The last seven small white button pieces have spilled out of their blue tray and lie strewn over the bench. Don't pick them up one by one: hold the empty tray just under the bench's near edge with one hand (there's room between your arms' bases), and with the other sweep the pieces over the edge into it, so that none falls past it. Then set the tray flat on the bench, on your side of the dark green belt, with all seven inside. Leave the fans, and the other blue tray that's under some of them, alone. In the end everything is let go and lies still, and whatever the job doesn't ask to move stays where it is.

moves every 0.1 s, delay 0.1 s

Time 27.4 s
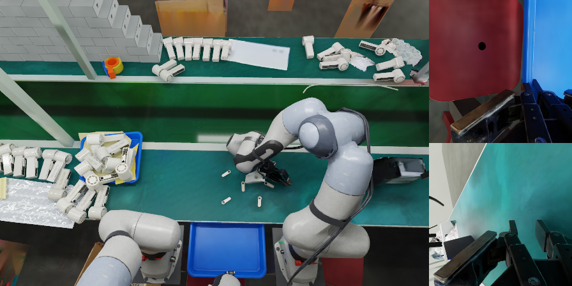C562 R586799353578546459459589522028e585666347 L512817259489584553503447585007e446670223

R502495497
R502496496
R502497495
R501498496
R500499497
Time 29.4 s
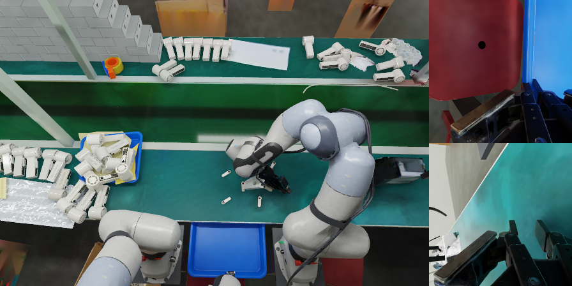C562 R583798342576545453460589521028e585665346 L512817259490584553503447585007e446670223

R484504477503505500500
R484504477503505500500
R484505477503505500500e490498497
R484505477503505500500e489497497
R484505478503505499500
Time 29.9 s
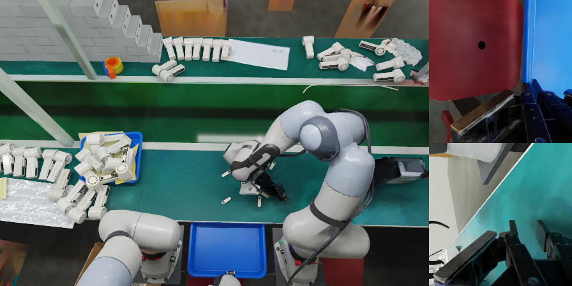C562 R578798333573545448462589523028e584665345 L512817259489584553503447585007e446670223

R483504478504504499500
R482505479504504499500
R481505479504504500500
R481506479504504500500
R480506479504504499500
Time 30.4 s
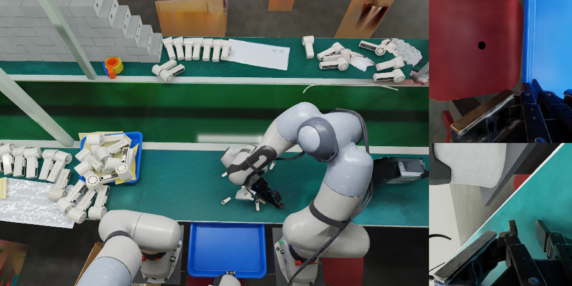C562 R573798325570545444463589525028e582664345 L512817259489584553503447585007e446670223

R480506479503504499500
R479506479503504499500
R479507478503504500500
R479508478503504500500
R479508478503504499500
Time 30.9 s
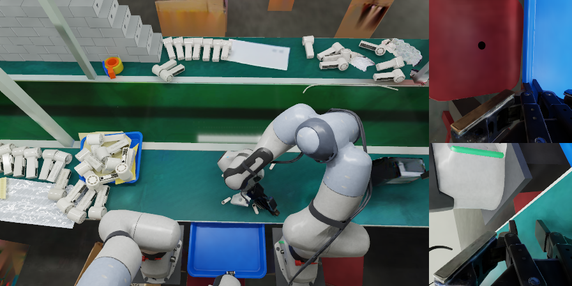C562 R567798317567545441464589528028e580664344 L512817259489584553503447585007e446670223

R479509478503504499500e486505503
R478509478503504499500e486506504
R477510478502504499500
R477510478502504500500
R476511478502504500500
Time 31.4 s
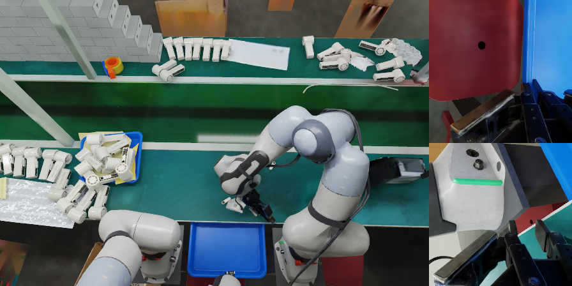C562 R561798310564546439466589530028e578664344 L512817259489584553503447585007e446670223

R475511477502505500500
R475511477502505500500
R474512476501505500500
R473512476501505500500
R472512475501505499500e486516511
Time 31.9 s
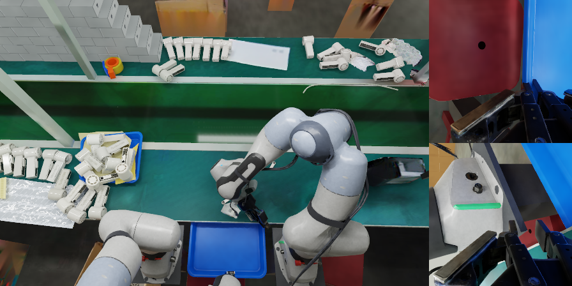C562 R555798304562547437466588533028e575664343 L512817259489584553503447585007e446670223

R471512475500506499500e485516511
R470512475500505499500
R470512476500505499500
R471511478500505499500
R470510479500505499500
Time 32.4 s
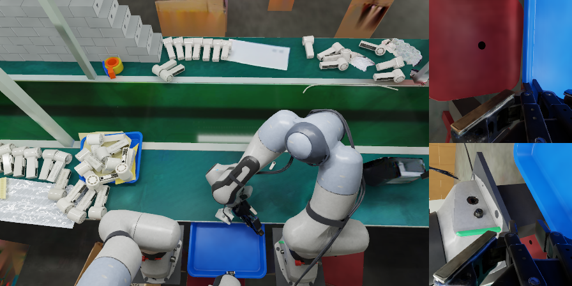C562 R548798297559547435468588535028e572664344 L512817259489584553503447585007e446670223

R475495485500504500500
R480480491
R488480511500499499500
R497483531501495498500e499491491
R503489546502493498500e497493492
